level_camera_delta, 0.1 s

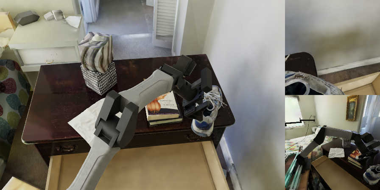R 218 733 583, 78 61 -11, -15 1 -99, 74. Camera 860, 0 74 67, 100 0 0

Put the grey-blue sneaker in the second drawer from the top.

R502499501501500499500
